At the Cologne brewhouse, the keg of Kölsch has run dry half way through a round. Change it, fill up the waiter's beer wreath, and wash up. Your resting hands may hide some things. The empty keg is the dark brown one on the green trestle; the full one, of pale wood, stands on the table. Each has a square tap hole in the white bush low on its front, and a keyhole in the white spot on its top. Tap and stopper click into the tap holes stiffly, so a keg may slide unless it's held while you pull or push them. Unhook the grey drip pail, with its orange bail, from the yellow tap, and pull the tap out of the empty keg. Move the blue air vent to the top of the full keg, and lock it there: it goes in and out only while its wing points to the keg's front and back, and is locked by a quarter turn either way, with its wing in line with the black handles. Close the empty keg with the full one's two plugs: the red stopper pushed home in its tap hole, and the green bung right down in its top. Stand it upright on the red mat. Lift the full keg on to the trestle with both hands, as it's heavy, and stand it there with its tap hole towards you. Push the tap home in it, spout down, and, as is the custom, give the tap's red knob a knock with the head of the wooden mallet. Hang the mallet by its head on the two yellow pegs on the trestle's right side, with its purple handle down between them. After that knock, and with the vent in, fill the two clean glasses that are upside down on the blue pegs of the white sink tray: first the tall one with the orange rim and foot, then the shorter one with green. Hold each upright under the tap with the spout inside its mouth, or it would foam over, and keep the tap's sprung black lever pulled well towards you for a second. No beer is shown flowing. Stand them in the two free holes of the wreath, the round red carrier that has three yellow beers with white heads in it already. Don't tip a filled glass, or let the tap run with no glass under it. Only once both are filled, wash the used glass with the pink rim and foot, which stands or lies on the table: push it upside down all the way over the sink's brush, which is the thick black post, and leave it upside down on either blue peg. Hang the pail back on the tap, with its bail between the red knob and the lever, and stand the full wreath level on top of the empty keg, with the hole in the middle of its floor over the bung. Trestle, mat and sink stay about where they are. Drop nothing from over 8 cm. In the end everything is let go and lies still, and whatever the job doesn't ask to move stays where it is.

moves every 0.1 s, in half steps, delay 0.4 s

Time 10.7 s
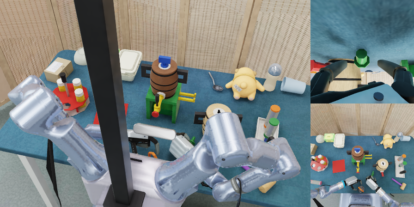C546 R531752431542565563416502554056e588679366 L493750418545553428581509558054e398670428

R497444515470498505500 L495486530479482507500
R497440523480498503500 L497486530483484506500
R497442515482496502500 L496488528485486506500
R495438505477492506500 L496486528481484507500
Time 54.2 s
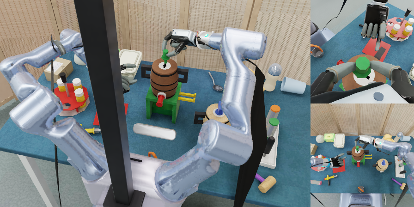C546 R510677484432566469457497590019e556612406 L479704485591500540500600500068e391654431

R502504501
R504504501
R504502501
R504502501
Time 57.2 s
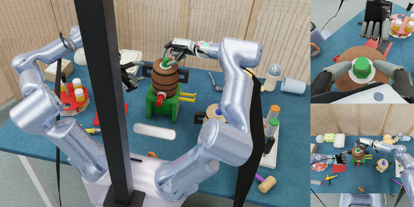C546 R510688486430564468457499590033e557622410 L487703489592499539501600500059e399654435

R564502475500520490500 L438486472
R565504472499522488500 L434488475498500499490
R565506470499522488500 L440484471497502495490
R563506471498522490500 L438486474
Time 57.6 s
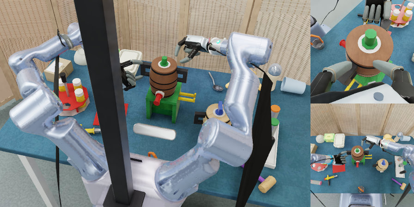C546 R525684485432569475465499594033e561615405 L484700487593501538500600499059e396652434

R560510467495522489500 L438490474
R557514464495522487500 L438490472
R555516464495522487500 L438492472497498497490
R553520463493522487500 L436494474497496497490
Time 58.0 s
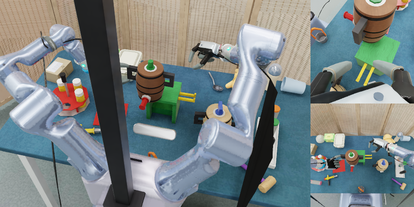C546 R537687478436575483478503598033e564606399 L470699480593501536500600497059e386651427

R552522459490522486500e505474470 L436498474499494496490
R548522460490522486500e500476475 L438500474499494496490
R544522461489524488500 L439506477499490496490
R540526460489524488500 L440512479501486496490
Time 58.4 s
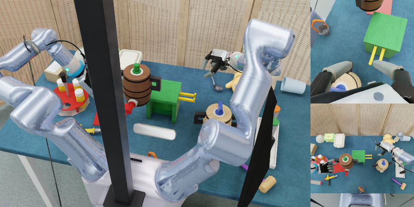C546 R548691470442580489493508599033e565600393 L457699474593501536500600496059e377651417

R541532455486522485500 L446526488503480495490
R536534454487522487500 L452540497504474493490
R532538453485520487500 L469552509507468494490e495552437
R530540452484522485500 L481560517505466497490
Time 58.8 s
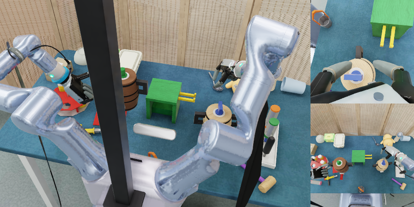C546 R558696462449586491508515598033e564596390 L444701469591501541501600495059e371652406

R528540452484520485500 L496560519506468499490
R527542450484520485500 L497560523506468499490
R528542452484518485500 L495560522504472501490
R524544453484518485500 L489560521503472503490
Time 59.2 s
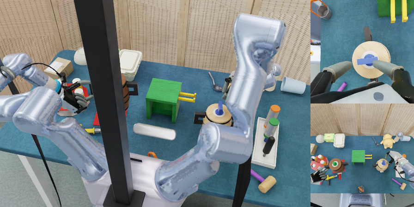C546 R565704452457590489525523594033e557595392 L435711469582498558504600498059e368659394

R523544451486516485500 L477556516501474506490
R521546452486516485500 L469552509499478504490
R523548449486516485500 L479528505499486502490
R523548449486516485500 L495506503
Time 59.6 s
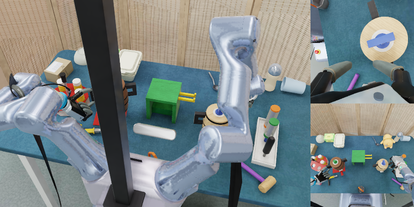C546 R571712443464592484540530586033e545598398 L433724473567498575503600500059e371668388

R521546450487516487500 L505494505
R521546452490514486500 L505494503
R523548449490514486500 L503494503
R521548450490512486500e465568517 L503494503
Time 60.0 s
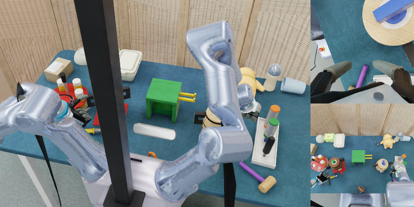C546 R575721433471594479553534578033e533607405 L428734474556501583500600499059e373673386

R523548451495512487500 L503496503
R524548453499512488500 L501496504
R526546453499510486500 L500496502
R530544454503508485500
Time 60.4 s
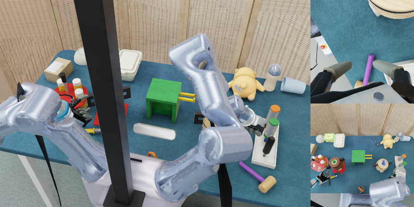C546 R579729424477594476563533570033e525619409 L428733474556501583500600499059e373673386

R530540460507506486500
R526534463505504488500
R520528473504502491500
R511518485
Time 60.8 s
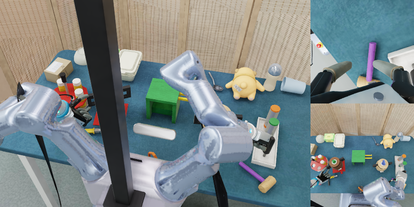C546 R585739413485596476573527563033e519636411 L429733474556501583500600499059e373673386

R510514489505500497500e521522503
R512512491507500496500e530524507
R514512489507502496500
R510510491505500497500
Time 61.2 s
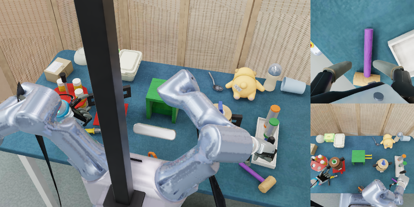C546 R590745407491598480577519561033e517650410 L429733474556500583500600499059e373673386

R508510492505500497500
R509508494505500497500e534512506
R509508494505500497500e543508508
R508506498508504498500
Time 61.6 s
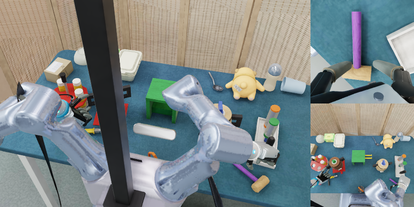C546 R593747404495598484577515562034e522656411 L429733474556500583500600499059e373673386

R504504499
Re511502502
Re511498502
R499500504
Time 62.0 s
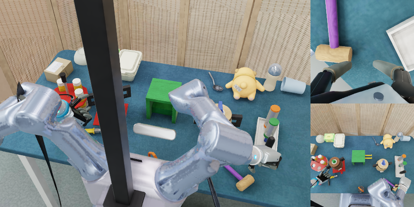C546 R595749402497599487578511562034e526659411 L429733474556500583500600499059e373673386

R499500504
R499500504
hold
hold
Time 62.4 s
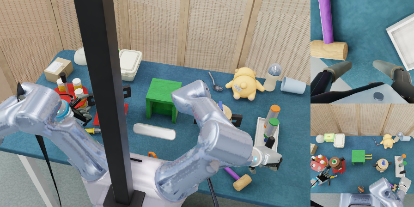C546 R595749402497599487578510562034e528660411 L429733474556500583500600499059e373673386

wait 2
R480492511505490505500 L500508498
R460486522509482512500 L501514496502498500490
R445492511508490508500e509492504 L501518494501496498490
R443496501509502502500e499490502 L500520492500496498490
R440504490513514509500 L501520494500496498490
R443510479514516517500 L501520494500496498490
R455526476510512516500e528528495 L501514494
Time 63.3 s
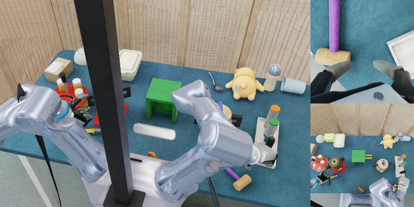C546 R589748405494599492573510567034e528660411 L429734474556499583501600501059e373674385

R468538477505506513500e540534495 L499508496
R479544491504504507500 L500504498500500500522
R485550495 L501504498500500500522
R489536498e525522494 L501504498500500500510
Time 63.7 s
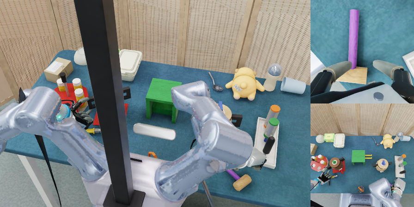C546 R579748405487599502577509563034e528660411 L429737473553498585502600501059e375676382

R495522495e534512498 L501506496499500502505
R500508498500502502463 L483506471
R500504502500500502463 L469506448
R500502500500500500488 L480504441495502497500
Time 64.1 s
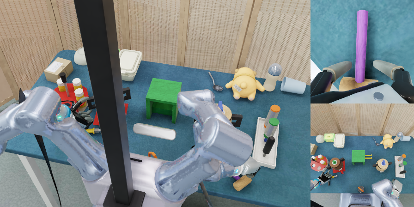C546 R574757402482598504578512561034e533666409 L429737474553497585503600502066e375676381

R500502500500500500491e525502500 L504496448493504496500
R500500498500500500491e531502499 L538488460492508492500
R498500499500500502491 L555488471492510492500
L567488478492512494500
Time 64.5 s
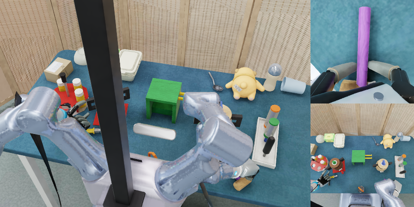C546 R574759402481598504579512561015e537668409 L426737467554498584502600501067e374675376

L569488479492514494500
R500476502499504502490e535476508 L570490481493514496500
R503452505497508503490e543448518 L570492483493512496500
R513456520497522507490 L574494484495514497500
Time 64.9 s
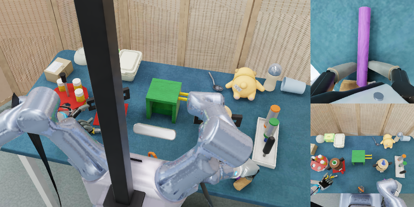C546 R574759402481598505579512561015e541667409 L433735460558499581507600496067e373674374

R515474529496530511490 L572498485496514499500
R505488530498536511490 L571498487498514499500
R498494525501540506490 L571498489498514500500
R484502520502540501490 L572502491498512500500
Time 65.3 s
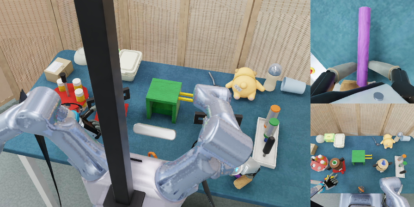C546 R574754402479598503581516557015e545661411 L447733457565501576511599490067e374676381

R479502515501540498490 L574502491498514500500
R472506511501540496490 L572504491500514500500
R469508507503540493490 L572504493500512502500
R466508504502538491490 L573506495500512502500
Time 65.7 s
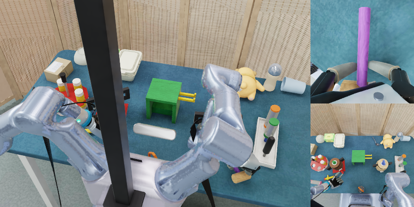C546 R574753406475597506591521535015e549648414 L461732455571502571511599487068e378680390

R465508500500538490490e481530498 L573504495503514503500
R469512499498534492490e485534495 L571508495503512503500
R475516498498530492490 L573506495503512503500
R491516496499516494490 L565508497503510503500
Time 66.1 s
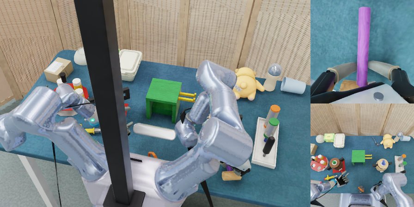C546 R568754409481597514598518509015e545648414 L476733453577502564509599486068e385684399

R499516494 L555506499502510501500
R504512493 L545506498502508501500e529494534
R505508497 L524504498e514490525
R506502499 L520502499502504501500
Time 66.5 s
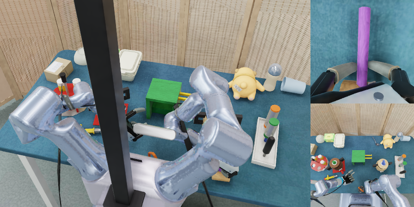C546 R562757410488598517598514489015e541653414 L488734453581502559507599486068e394687407

R505500497 L517506504501504504500
R505500497 L523504501
R505500497 L518502500502502501500
R506500499 L516502500
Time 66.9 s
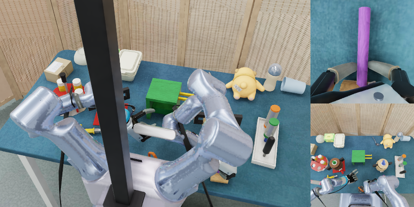C546 R561759409489598517598513487015e540656413 L498734452584502554506599488068e400687414

R504500499 L515504501502502501500e508490517
R503500497 L516504498e507486521
R503500497 L512502499500504502500
R503500497 L506502501
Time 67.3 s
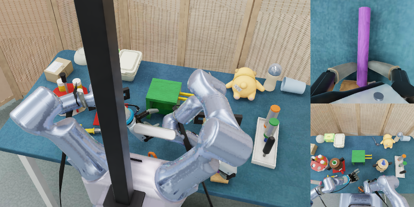C546 R561759409489598517598513487015e540656413 L501735452585502553504599489068e403687416

R503500497
R504500499
hold
hold
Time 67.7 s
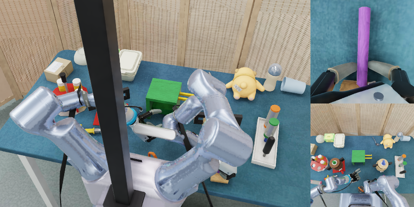C546 R561759409489598517598513487015e540656413 L504735452586503551504599489068e405685419

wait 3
R503500497500500500526 L529502499504504499500
R503502497500500500526 L557506499506508501500
R504502499498500500516 L575506495506512501500
R502498500498500499506 L575508495507514503500e562486535
R505470495 L573506497507512503500e562480535
R505444488 L573506495509514502500
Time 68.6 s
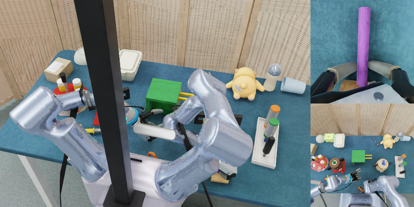C546 R562759409489598517598513487021e540656413 L507736453587502550503599490068e408685421

R516436506500490500507 L574508493508514500500
R523442525500478502507 L574508493508512500500
R530450540502468501506 L544502496506506501500e540478519
R535458545500462502500 L516498496e513474520
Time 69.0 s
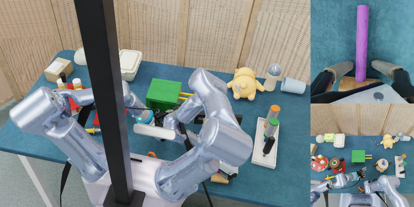C546 R562756408490598516598512487029e541654413 L522737453590501543501600495068e420683427

R536462549500460502500e538454495
R537460551502462501500e543454492
R538458547502462501500 L501502496
R540458546502462500500 L501502496e501484512
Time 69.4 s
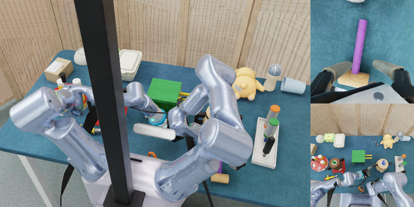C546 R567746412486598514599513504033e546643415 L533738452593499538501600500068e430681429

R540458546504462499500 Le501480514
R538458547504464501500
R537460543504464501500
R535462543506462501500
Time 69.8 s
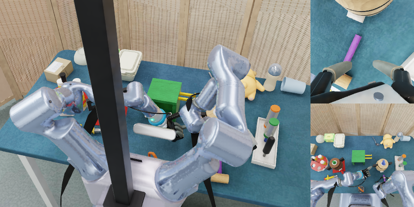C546 R574738422482598510594514531033e553633413 L533738452593500538500600500068e430679431

R532466540504462499500
R530468540504462499500 Le501482512
R528470539506464501500 Le501482512
R527474535506464501500
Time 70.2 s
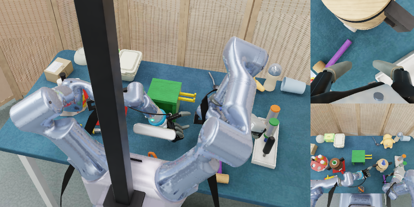C546 R581730431479597508582514556033e562623408 L533738452593500537500600500068e430677432

R522478532508462498500
R520482534508462498500
R513490530508464498500
R513492528508464498500
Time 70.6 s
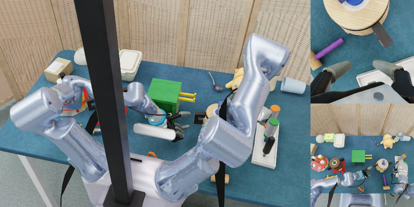C546 R585725439476597505564512576033e571617401 L533738452593500537500600500068e430675433

R508496515504478499500e530504472 Le500486508
R507500513503480497500e527508475 Le500484510
R498504517506476501500
R500502516506476499500
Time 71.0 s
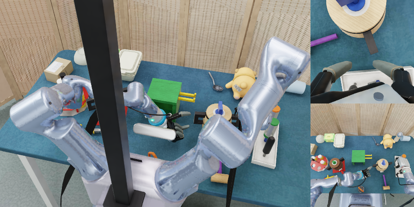C546 R588722445475597504541507591033e580615393 L533738452593500537500600500068e431675433

R498506511504480499500
R495508512504480499500
R494510510506480499500
R492510510506482499500
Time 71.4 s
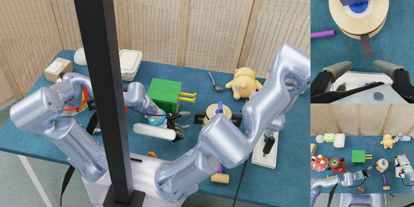C546 R588722448474597503526504596033e586617389 L533738452593500537500600500068e431673434

R496506507502488500500
R499502504
hold
hold
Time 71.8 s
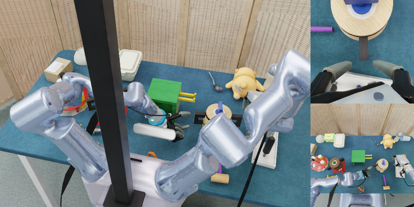C546 R587724450474597503513501599033e588620387 L533738452593500537500600500068e431673435

hold
hold
hold
hold
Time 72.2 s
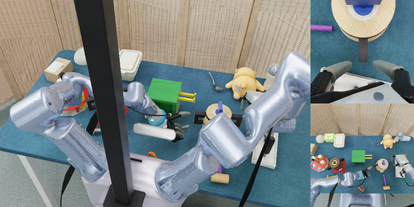C546 R587724451474596502510500600033e589622387 L533738452593500537500600500068e431673435

hold
R496516501 L514500505
R490532502 L528500512
R486544501 L536498514
R486544503 L538498512
R490532502 L529500508
R492518502 L517500504
R498506500502500500481 L509500502498500499486e510488506
R500502500502500500481 L504498501498500499486e506486507
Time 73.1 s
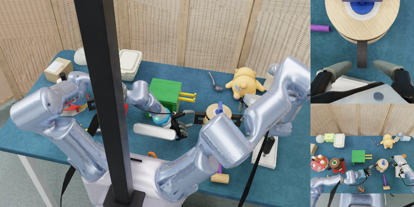C546 R585730451474597502509500600033e589627389 L538738454593500537500600501068e436672435

R500502500500500500483 L500498502500500500487
R498502500500500500494 L499500502500500500493
hold
hold
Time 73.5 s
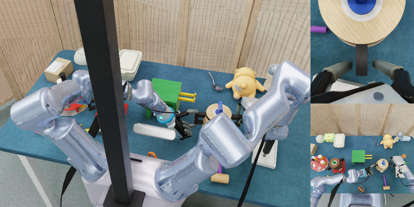C546 R584734451474597503509500600026e589631390 L541738455593500537501600499065e439671435

hold
hold
L500500500502500500486
L500500500502500500486
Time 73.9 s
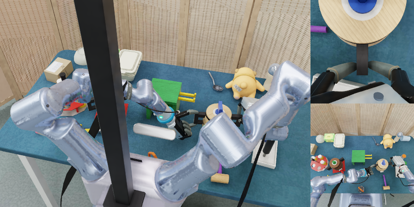C546 R585734451474597503509500600016e590631390 L541738455593500537501600499059e439670435

L500500502500500500486
hold
hold
hold
hold
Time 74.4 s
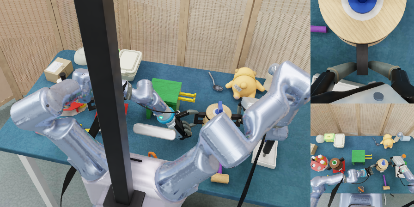C546 R584734451474597503509500600016e590631390 L541738455593500537501600499059e439670435

R498484500 L500484500
R498466500 L498466500
R495434505500502500500 L494436508502502500490
R490412511 L491414514
R489402513504504499500 L488404517
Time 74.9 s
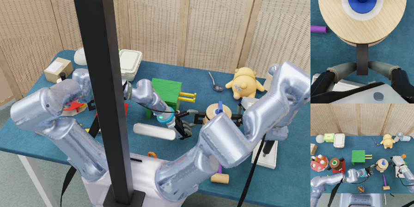C546 R584734451474597502510500600016e589630390 L541738455593500537500600499059e439669436

R488402511 L488406517502502500490
R486404511502504500500 L485406516500504500490
R485402514 L486406518
R472410521503504497500 L471414525501504498490
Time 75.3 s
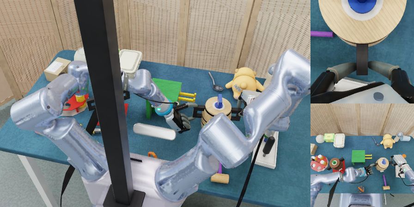C546 R582722451473596502511501599016e587619387 L539726456593500535500600499059e436663439

R460418524503506497500 L460422530
R445440529502506500500 L449444537500504498490
R444458532502506501500 L446460540
R462478521 L463478527
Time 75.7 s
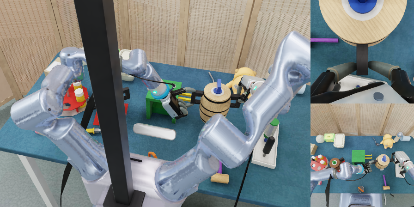C546 R578705453474596502513501599016e581603382 L535709459595501533499600499060e432653442

R460488522502504501500 L461490528500500498490e468508495
R447492529502506500500 L451496534500504498490e459512493
R435494538502506500500 L438496543500502498490
R435496536e449502537 L436496544500502500490
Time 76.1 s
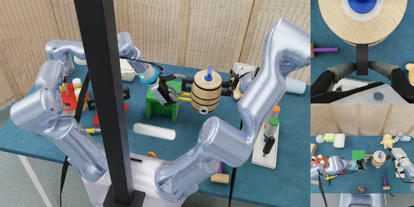C546 R569695458474597503517501599016e572595382 L525699465596500529500600500060e422648443

R435496536504504499500e446504533 L438496542498502499490
R435494538504506501500 L438496543498502499490
R435494538502506500500 L436496544
R436492540502506500500 L438494543500500498490
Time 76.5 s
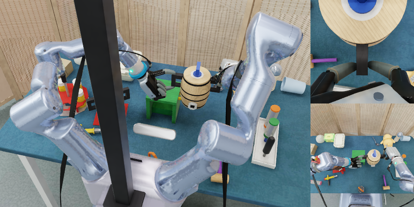C546 R560695462474597504520502598016e565594387 L517699470597500526500600500060e415649442

R438494535504506499500 L442496541
R449496529 L453496534498500499490
R461494526502504500500 L463496527
R479492517 L479494517
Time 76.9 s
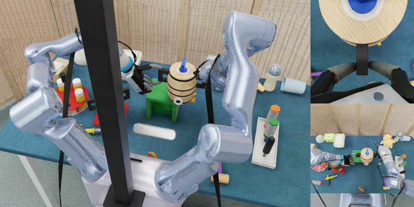C546 R545695469475597505524502597016e551595394 L502699479598500521500600500060e408649440

R483494514 L485496514500500498490
R483494514 L485496514
R481492517 L483494514
R485494514 L486494511
